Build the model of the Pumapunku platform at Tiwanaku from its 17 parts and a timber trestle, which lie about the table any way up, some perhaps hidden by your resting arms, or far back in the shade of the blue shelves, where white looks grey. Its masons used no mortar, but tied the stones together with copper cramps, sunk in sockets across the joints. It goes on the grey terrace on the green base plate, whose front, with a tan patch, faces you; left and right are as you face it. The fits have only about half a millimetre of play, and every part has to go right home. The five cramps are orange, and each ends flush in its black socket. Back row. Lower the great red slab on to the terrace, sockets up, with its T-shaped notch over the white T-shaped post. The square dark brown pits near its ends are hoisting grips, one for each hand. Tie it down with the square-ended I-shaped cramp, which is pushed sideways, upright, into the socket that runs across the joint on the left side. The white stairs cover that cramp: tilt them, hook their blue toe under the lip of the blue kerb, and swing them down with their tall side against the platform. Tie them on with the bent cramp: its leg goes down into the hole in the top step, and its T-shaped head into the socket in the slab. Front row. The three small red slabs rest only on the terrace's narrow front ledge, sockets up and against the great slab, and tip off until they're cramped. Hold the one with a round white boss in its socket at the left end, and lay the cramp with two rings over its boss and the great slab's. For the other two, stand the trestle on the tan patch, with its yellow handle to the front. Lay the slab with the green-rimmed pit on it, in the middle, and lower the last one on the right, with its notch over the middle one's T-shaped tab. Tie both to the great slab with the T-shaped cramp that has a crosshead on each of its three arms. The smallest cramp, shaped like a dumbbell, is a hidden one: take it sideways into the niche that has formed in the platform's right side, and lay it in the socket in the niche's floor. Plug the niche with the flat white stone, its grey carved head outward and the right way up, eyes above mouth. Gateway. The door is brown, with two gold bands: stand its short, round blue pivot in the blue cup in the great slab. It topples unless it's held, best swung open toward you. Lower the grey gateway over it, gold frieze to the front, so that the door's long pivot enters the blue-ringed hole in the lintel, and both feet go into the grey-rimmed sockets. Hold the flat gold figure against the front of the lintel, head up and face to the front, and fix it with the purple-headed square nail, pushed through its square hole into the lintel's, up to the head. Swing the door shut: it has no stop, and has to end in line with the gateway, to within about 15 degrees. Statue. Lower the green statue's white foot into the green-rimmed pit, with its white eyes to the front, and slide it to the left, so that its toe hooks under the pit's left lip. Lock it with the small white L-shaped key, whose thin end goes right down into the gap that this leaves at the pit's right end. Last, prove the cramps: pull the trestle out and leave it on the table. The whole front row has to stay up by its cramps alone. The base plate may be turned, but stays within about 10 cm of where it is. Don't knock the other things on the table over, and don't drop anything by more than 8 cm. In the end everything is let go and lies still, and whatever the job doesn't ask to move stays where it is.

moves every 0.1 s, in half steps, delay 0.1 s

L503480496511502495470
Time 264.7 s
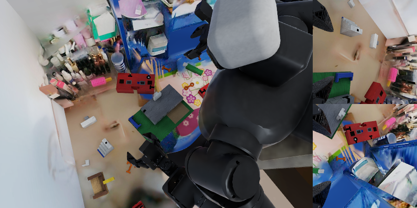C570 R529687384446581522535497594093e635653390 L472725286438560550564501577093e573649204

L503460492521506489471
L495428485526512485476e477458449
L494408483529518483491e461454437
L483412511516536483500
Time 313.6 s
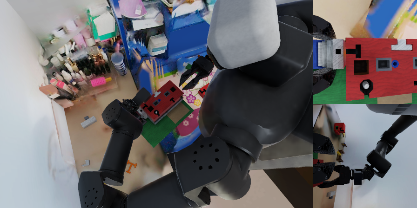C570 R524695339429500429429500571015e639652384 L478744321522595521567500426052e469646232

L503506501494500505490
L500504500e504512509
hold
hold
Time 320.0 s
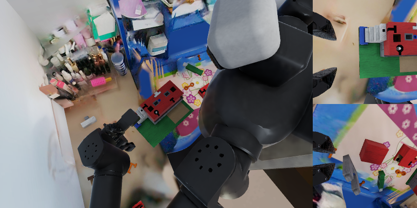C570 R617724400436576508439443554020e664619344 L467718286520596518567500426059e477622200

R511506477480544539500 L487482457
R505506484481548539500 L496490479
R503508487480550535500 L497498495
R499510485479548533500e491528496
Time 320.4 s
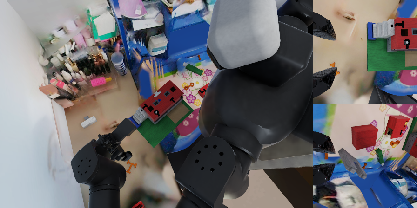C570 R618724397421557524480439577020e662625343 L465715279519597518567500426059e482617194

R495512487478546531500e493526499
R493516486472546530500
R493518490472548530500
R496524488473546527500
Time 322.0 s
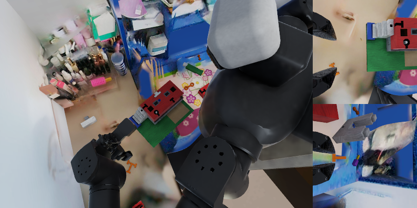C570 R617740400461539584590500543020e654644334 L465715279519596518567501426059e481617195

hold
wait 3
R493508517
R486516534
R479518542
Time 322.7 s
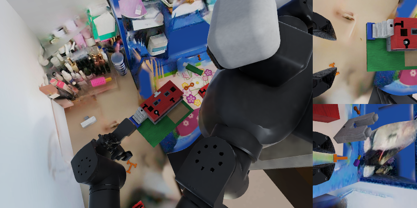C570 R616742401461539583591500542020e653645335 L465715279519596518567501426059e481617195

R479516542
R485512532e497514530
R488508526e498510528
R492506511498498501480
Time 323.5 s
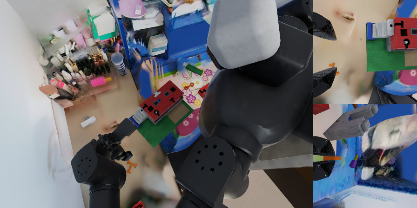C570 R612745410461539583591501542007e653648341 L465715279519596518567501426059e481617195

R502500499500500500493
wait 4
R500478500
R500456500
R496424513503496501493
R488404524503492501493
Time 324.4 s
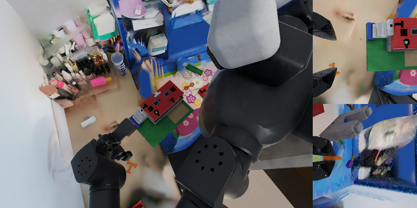C570 R612739409461538583591501542007e656642343 L465715279519596518567501426059e481617195

R470396533504486503493
R453396535503482505493
R427410523499478507493
R410426507496476504493
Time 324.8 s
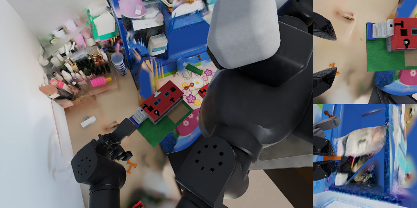C570 R604719416451536580586503552007e662626354 L465715279519596518567501426059e481617195

R395450488493474504493
R387466476490474503493
R385484466490474498493
R382492461490474498493
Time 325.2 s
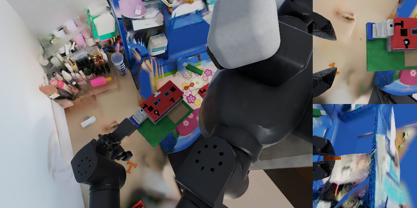C570 R583711413437539567575507566007e662617367 L465715279519596518567501426059e481617195

R385498457492476497493e486508543
R385502457493478495493e482518540
R383500458494480496493
R382496456494478496493
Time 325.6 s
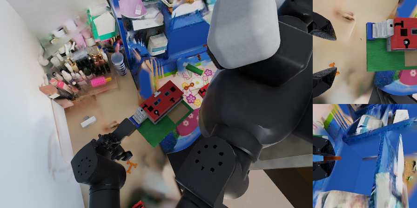C570 R560712403429547553563508577007e658619377 L465715279519596518567501426059e481617195

R384496451494478492493
R383492449494478492493
R386486443494476492493
R389484439493474490493
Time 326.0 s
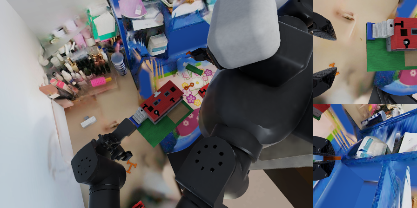C570 R538714393426555539551508586007e651626389 L465715279519596518567501426059e481617195

R394480432493470486493
R401476427495466485493
R404474421497458486493
R410476420499452485493
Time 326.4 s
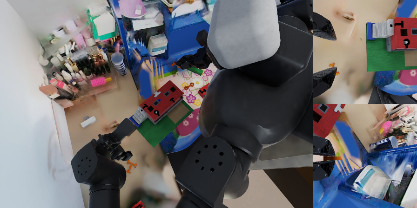C570 R520714377429568518531507595007e638636399 L465715279519596518567501426059e481617195

R409472427502450490493
R409472430502450495493
R409478430504450496493
R406478424507446496493
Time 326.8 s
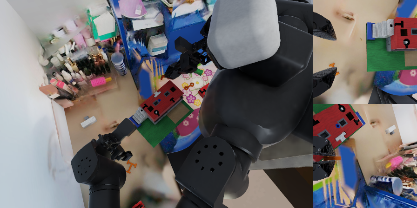C570 R506713360436577492495506600008e618651402 L465715279519596518567501426059e481617195

R410482415507444496493
R414484413509446496493
R427494409512446492493
R436500404513446491493
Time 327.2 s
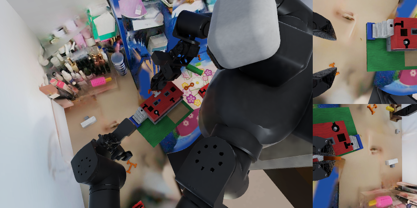C570 R490712341449581472456503590008e586661402 L465715279519596518567501426059e481617195

R455520424513458491493e364456501
R470536446512468492493e400450506
R491546482511484495493
R496540497504496500493
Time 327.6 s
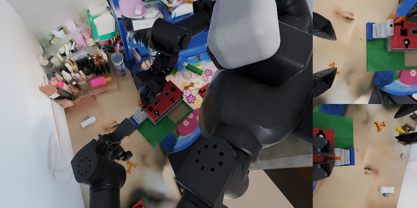C570 R482716327462586466433500574008e562656400 L465715279519596518567501426059e481617195

R504526503e500490509
R505512506e497490508
R497502508
R496500506
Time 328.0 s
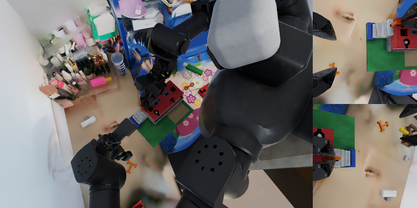C570 R482720326463586466432500573008e560655401 L465715279519596518567501426059e481617195

R500500504
hold
hold
hold
hold
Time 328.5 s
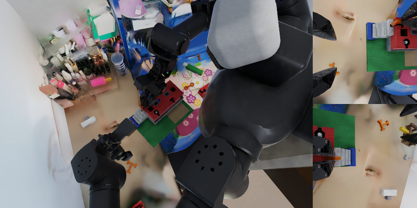C570 R482721327463586466432500574008e560655401 L465715279519596518567501426059e481617195

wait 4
Re491484509
R500502500e492482511
R498504505
hold
hold
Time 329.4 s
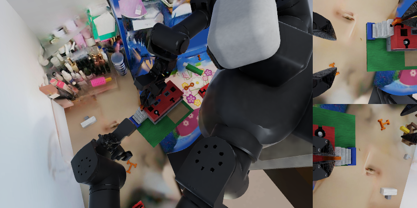C570 R482721327462586467432499574007e560653402 L465715279519596518567501426059e481617195

hold
hold
Re493486508
Re493486508
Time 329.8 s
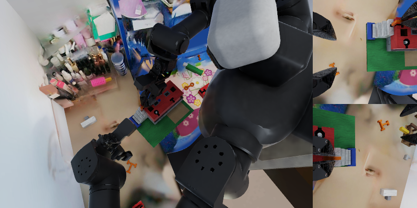C570 R482721326463586466432500574007e560653402 L465715279519596518567501426059e481617195

R500502504
hold
hold
hold
hold
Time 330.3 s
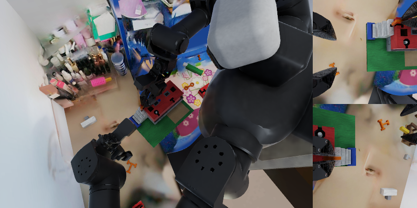C570 R482721327463586466432500574007e559651403 L465715279519596518567501426059e481617195

hold
R500502500
hold
Re494490505
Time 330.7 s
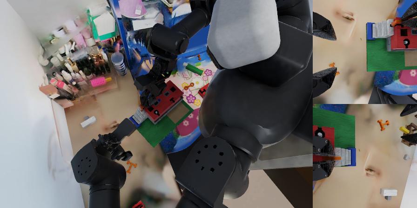C570 R482721327463586466432500574007e559651403 L465715279519596518567501426059e481617195

Re494490505
hold
hold
hold
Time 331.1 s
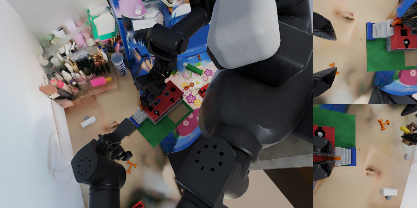C570 R482721327463586466432499574007e559650404 L465715279519596518567501426059e481617195

hold
R501504497
R500506500
R500506500
R500506500
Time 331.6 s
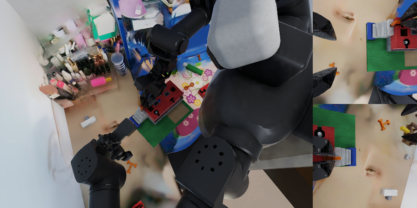C570 R482722327462586466432499574007e559650404 L465715279519596518567501426059e481617195

R502504499
R502504499
R502504499
R502504499
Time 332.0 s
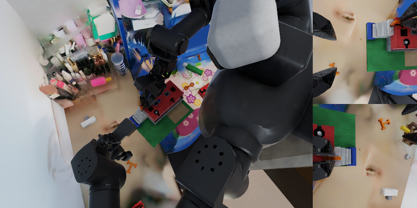C570 R482722327462586466432499574007e559650404 L465715279519596518567501426059e481617195

R502506499
R502508499
R502504499
hold
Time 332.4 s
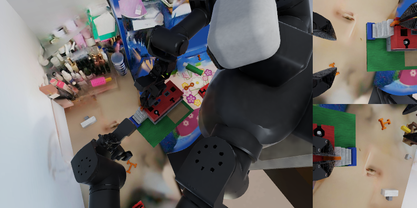C570 R482723327462586466432499574007e559650404 L465715279519596518567501426059e481617195

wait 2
R502502499
hold
R502504499
hold
R500504500
hold
R500504500
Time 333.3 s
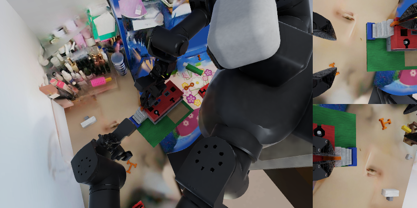C570 R482724327463586466432499574007e559650404 L465715279519596518567501426059e481617195

R500504500
R502506499
R500506500
R500506500
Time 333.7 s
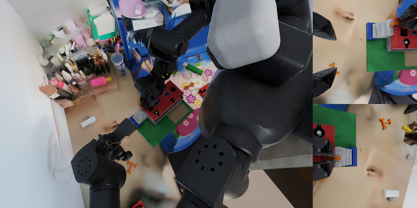C570 R482724327463586466432500574007e559651404 L465715279519596518567501426059e481617195

R500506500
R500506500
hold
hold
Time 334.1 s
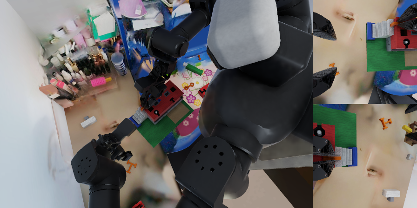C570 R482725327463586466432500574007e559651404 L465715279519596518567501426059e481617195

hold
R500500500500498500514
R500500500500498500507
hold
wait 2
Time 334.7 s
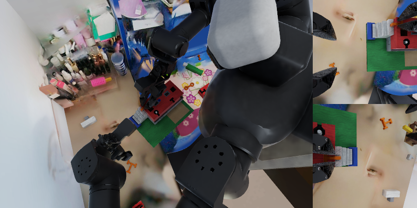C570 R482725327463586466432499573014e559651404 L465715279519596518567501426059e481617195

hold
R502494499
R500486500
R496484502
R493482504
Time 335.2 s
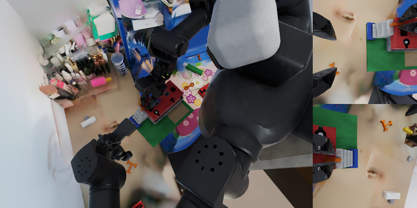C570 R483724326464587466432500573014e559650404 L465715279519596518567501426059e481617195

R496490502
R496494502
R496496502501502502486
R496496502501502502486
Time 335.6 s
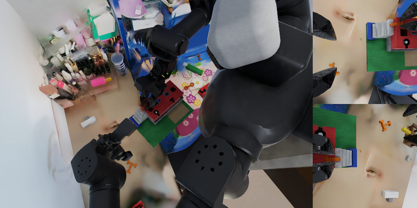C570 R482723327463587466432500573011e559650404 L465715279519596518567501426059e481617195

R499498498500500500492
hold
hold
hold
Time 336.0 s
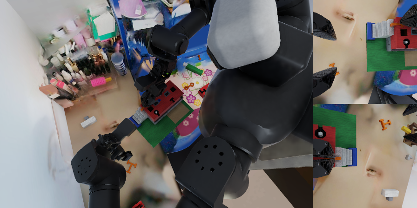C570 R482722327463587466432500573000e559650404 L465715279519596518567501426059e481617195

R497504499
R496510497
R498512496
R501512497
R502512499
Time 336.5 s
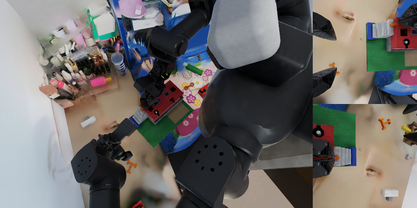C570 R481724326463586466432499573000e558650404 L465715279519596518567501426059e481617195

R502512499
R503508501
R501504502
hold
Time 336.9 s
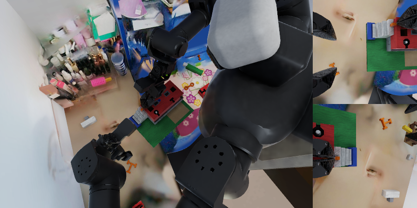C570 R482725326463586466432499573000e558651403 L465715279519596518567501426059e481617195

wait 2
R504492503
R504482504
R509464513
R513454521
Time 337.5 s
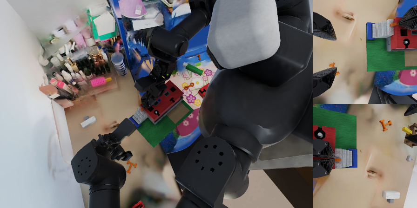C570 R483723326464587466432500573000e559650404 L465715279519596518567501426059e481617195

R510456520
R507464514
R503480510
R498492505
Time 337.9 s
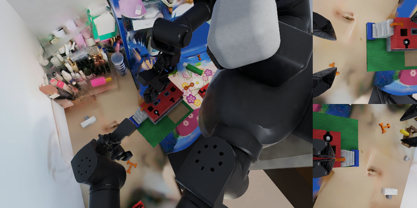C570 R486716329464587466432500573000e561648407 L465715279519596518567501426059e481617195

hold
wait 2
R518506509497508499540
R538514517494516496540
R570524523487526493540
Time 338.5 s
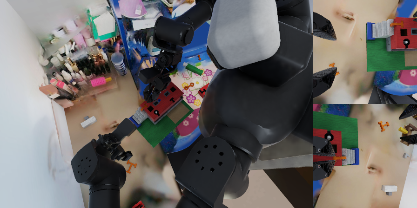C570 R488716331462586467435501576017e565648408 L465715279519596518567501426059e481617195

R586524528485534492540
R605522535485542488540
R608512537484550486540
R612510540487548482526
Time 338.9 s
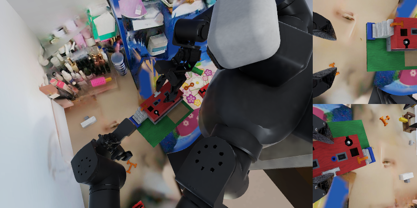C570 R504719338457585469459512590069e587648413 L465715279519596518567501426059e481617195

R615510541490542480513
R611514543494538479500
R610520545495536476500
R607524549496536475500
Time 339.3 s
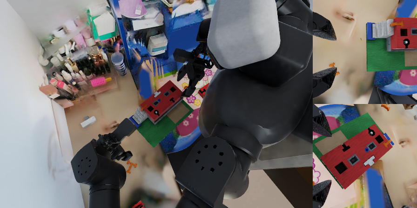C570 R526721348460589477492522597089e610636416 L465715279519596518567501426059e481617195

R607528553499536476500
R608528551499536476500
R609528548499538476500
R612526544499540476500
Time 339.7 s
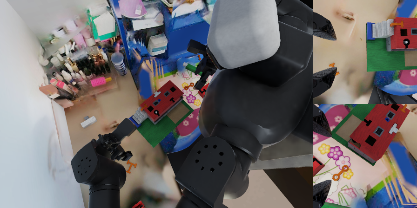C570 R546725360469594486523522595089e621620417 L465715279519596518567501426059e481617195

R617526542500540473500
R618522539500538473500
R615520536501538475500
R617516537503540474500e492442502
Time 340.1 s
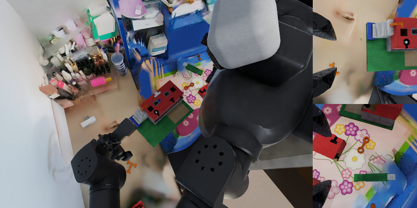C570 R567730370482598494553515584089e625606416 L465715279519596518567501426059e481617195

R618512539503540474500e487444502
R607514534503534479500
R590520533504532482500
R556530517501518488500
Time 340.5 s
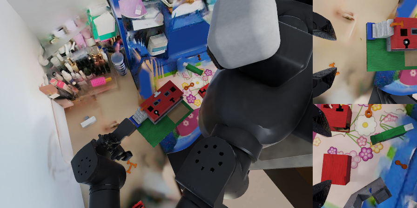C570 R588733378496600499575503566089e624597416 L465715279519596518567501426059e481617195

R522538504
R503524496
R501508497
hold
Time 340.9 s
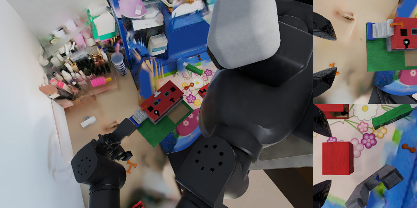C570 R593738380500600500579500562089e625601416 L465715279519596518567501426059e481617195

hold
R502522499
R502544499
R502550499
R502546499
